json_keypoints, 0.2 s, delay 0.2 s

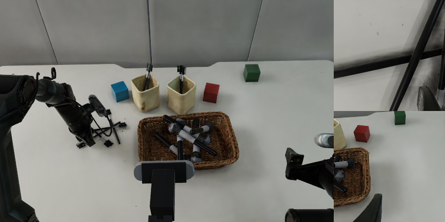R 108 -320 288, 86 -4 -51, -8 -100 -5, 101. L 366 241 19, 7 -14 -99, -83 -55 2, 26. Camera -240 -1 834, 66 -2 -75, -3 -100 0
{"right": {"points": [4.9, -314.8, 348.8, 112.9, -259.5, 291.1, 103.8, -379.9, 285.2]}, "left": {"points": [357.9, 258.1, 137.4, 347.1, 227.9, 19.5, 385.6, 253.5, 18.5]}}

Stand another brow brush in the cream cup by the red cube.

{"right": {"points": [4.9, -314.6, 348.7, 112.9, -259.5, 291.0, 103.7, -379.9, 285.3]}, "left": {"points": [358.5, 255.3, 131.1, 350.1, 224.9, 13.1, 387.9, 249.7, 12.7]}}
